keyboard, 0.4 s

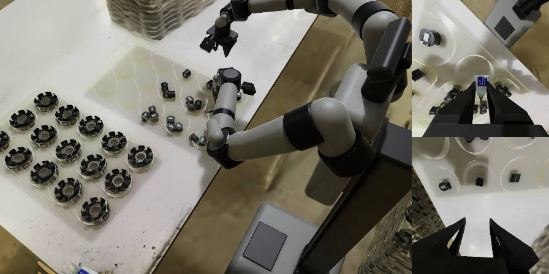R 61 966 1087, 0 100 0, -78 0 62, 49. L 63 1030 855, 0 100 -1, 16 -1 -99, 21. Camera 1110, 0 82 58, 100 0 0

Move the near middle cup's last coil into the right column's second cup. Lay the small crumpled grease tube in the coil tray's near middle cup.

R> d14 r9 w15 q1 L> d6 r2 w15 x21
